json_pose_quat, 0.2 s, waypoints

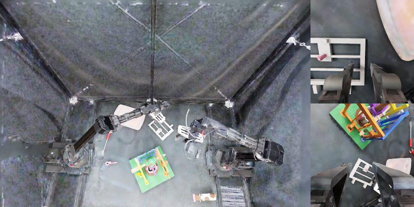R 62 -157 275, -16 42 -89, 24 89 38, 35. L 273 -23 26, 0 -1 -100, 72 69 0, 32. Camera -197 -1 1249, 44 -2 -90, 2 -100 3
{"right": {"position": [0.062, -0.157, 0.275], "rotation": [0.105, -0.104, -0.967, -0.206], "gripper": 0.035}, "left": {"position": [0.273, -0.023, 0.026], "rotation": [0.002, 0.393, 0.919, -0.003], "gripper": 0.032}}

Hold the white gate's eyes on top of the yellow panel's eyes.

{"right": {"position": [0.062, -0.157, 0.274], "rotation": [0.105, -0.105, -0.967, -0.206]}, "left": {"position": [0.273, -0.023, 0.018], "rotation": [0.000, 0.393, 0.920, -0.002]}}
